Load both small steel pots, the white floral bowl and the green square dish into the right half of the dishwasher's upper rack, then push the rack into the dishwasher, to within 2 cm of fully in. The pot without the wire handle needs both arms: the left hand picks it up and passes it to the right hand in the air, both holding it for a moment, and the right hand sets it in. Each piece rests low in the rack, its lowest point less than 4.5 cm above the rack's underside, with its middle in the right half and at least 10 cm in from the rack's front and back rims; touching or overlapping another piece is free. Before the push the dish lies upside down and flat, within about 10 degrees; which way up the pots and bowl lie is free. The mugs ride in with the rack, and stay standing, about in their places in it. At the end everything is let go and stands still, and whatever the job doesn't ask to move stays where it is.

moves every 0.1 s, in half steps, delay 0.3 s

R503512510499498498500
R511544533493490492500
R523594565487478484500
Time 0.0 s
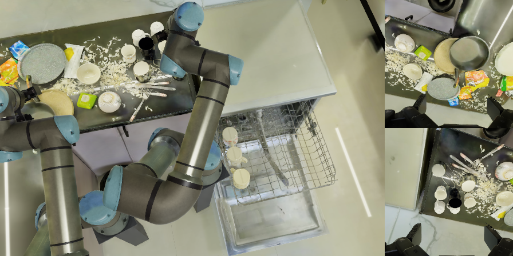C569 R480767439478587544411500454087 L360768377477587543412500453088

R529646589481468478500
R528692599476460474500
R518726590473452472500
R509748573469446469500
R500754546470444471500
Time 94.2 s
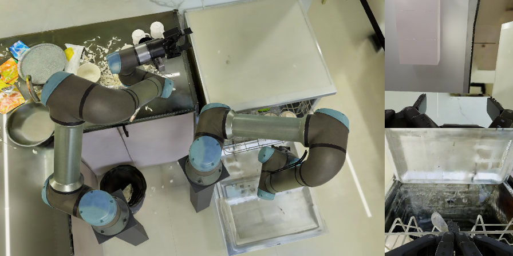C569 R601946397488582556402500479001 L500789454593501538499600500088

R488500536
R488500536
R489500534
R491500525
R493502524
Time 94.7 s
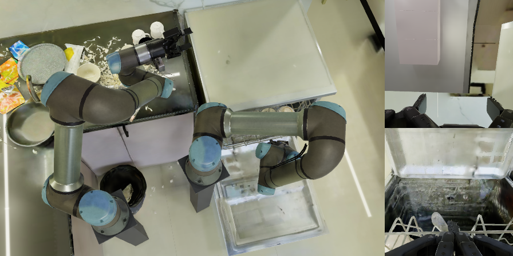C569 R599946405488582556402500479001 L500789454593501538499600500088

R492502527
R492502534
R490500535
R492500534
R492500534
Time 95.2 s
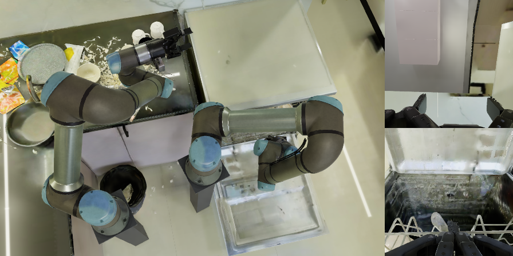C569 R597946411488582556402500479001 L500789454593501538499600500088

R492500534
R492500534
R493500524
R493502524
R492502527
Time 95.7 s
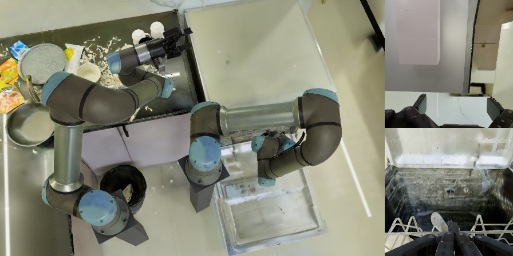C569 R595946419488582556402500479001 L500789454593501538499600500088

R492500534
R492500534
R492500534
R490500535
R490500535
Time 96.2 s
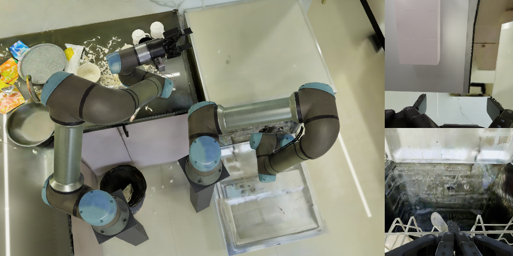C569 R594946424488582556402499479001 L500789454593501538499600500088

R492500534
R493502524
R494500517
R494502515
R497500511
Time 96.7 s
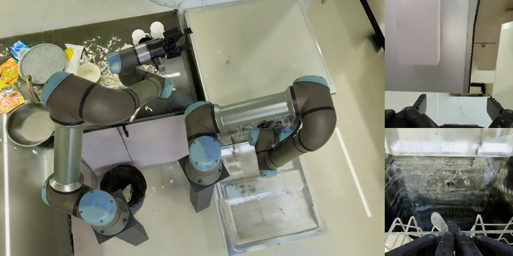C569 R593946431488582556402500479001 L500789454593501538499600500088

R499500507
R503482485
R506466469
R512440443500500500523
R516430434500500500523
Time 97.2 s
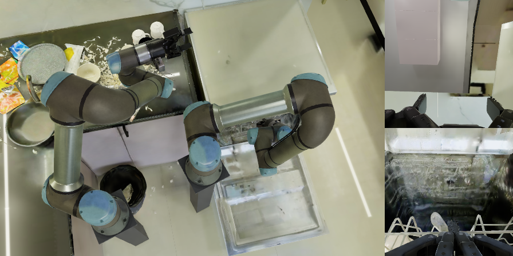C569 R592946433488582556402499479001 L500789454593501538499600500088

R519420423500500500540
R519420423500500500540
R516432434500500500540
R514444447500500500540
R507470471502500499540
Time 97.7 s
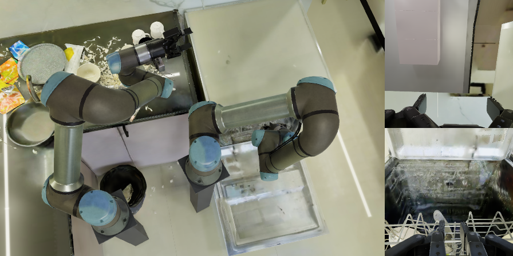C569 R595932420487582556402499479030 L500789454593501538499600500088

R504486486500500500528
R500500500500500500516
hold
hold
hold
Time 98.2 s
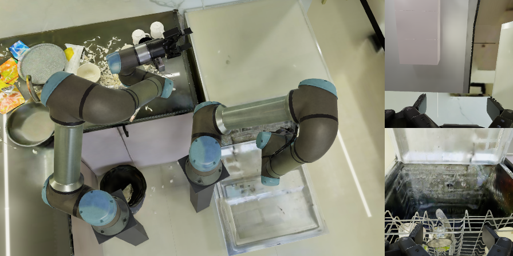C569 R597924412487582556402499479085 L500789454593501538499600500088

hold
hold
hold
hold
hold
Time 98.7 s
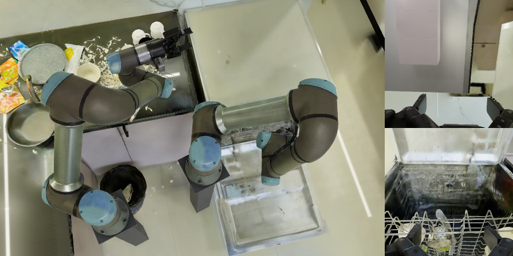C569 R597924412487582556402499479087 L500789454593501538499600500088

hold
hold
hold
hold
hold
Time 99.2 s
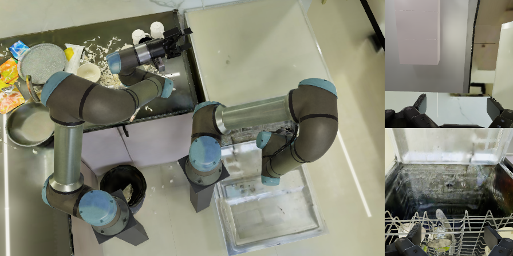C569 R597924412487582556402499479087 L500789454593501538499600500088

hold
